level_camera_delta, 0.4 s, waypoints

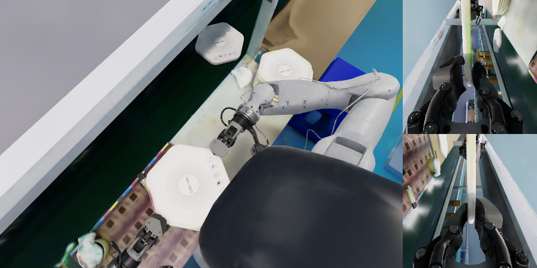R 44 681 154, -63 0 -78, -1 -100 0, 10. L -115 685 -43, 63 0 78, 1 100 -1, 10. Camera 967, 0 95 30, 100 0 0

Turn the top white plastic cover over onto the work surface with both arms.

R500500500472500466490 L500500500473500466490
